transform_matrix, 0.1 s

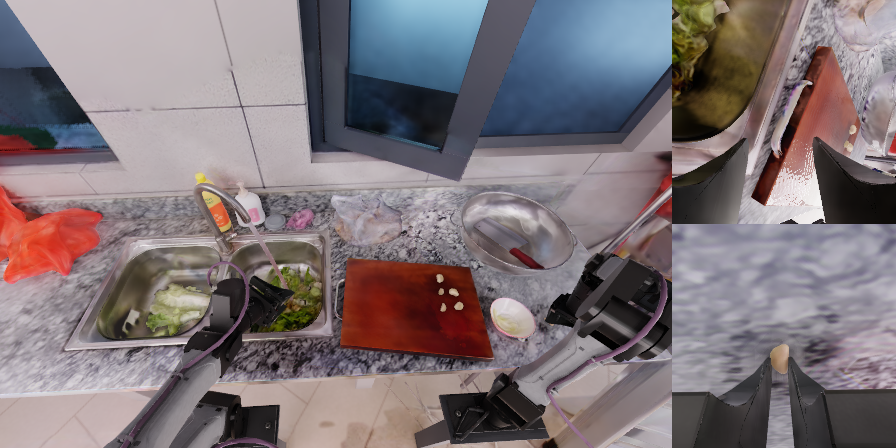R 207 -569 18, -21 -11 -97, -52 85 1, 12. L 267 190 109, 75 -36 -55, 34 -50 80, 49. Camera -88 65 802, 66 -3 -75, -5 -100 -1
right matrix: -0.827 -0.521 -0.209 0.207 -0.509 0.853 -0.114 -0.569 0.238 0.012 -0.971 0.018; gripper: 0.012
left matrix: 0.560 0.342 0.755 0.267 0.790 -0.496 -0.361 0.190 0.251 0.798 -0.548 0.109; gripper: 0.049

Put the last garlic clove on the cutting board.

right matrix: -0.829 -0.520 -0.206 0.208 -0.507 0.854 -0.119 -0.570 0.237 0.006 -0.971 0.038; gripper: 0.000
left matrix: 0.561 0.341 0.754 0.266 0.789 -0.497 -0.361 0.190 0.252 0.798 -0.548 0.108; gripper: 0.050
